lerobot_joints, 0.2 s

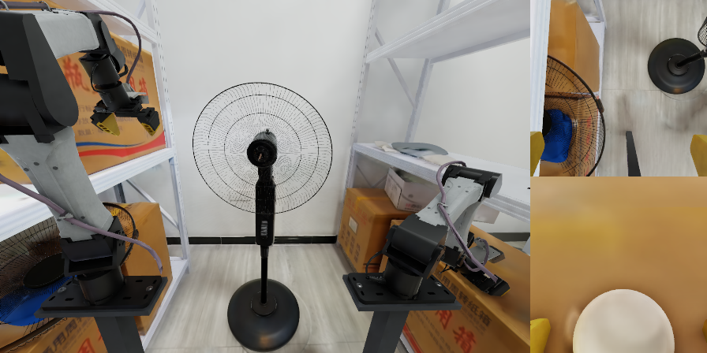R joints -60 160 67 60 28 16, 185 -782 602, -3 -88 -48, -100 3 1, 93. L joints 14 77 99 -84 6 12, 275 361 1066, 47 1 -88, 1 -100 0, 94. Camera -308 -4 1127, 95 -3 -32, -3 -100 2
{"right_j1.pos": -59.8, "right_j2.pos": 159.6, "right_j3.pos": 66.8, "right_j4.pos": 60.3, "right_j5.pos": 28.1, "right_j6.pos": 15.6, "right_grip.pos": 99, "left_j1.pos": 13.7, "left_j2.pos": 77.5, "left_j3.pos": 98.6, "left_j4.pos": -84.0, "left_j5.pos": 6.2, "left_j6.pos": 12.2, "left_grip.pos": 100}

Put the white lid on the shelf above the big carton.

{"right_j1.pos": -59.8, "right_j2.pos": 160.7, "right_j3.pos": 68.1, "right_j4.pos": 59.5, "right_j5.pos": 27.6, "right_j6.pos": 15.1, "right_grip.pos": 100, "left_j1.pos": 13.7, "left_j2.pos": 77.5, "left_j3.pos": 98.6, "left_j4.pos": -84.0, "left_j5.pos": 6.2, "left_j6.pos": 12.2, "left_grip.pos": 100}
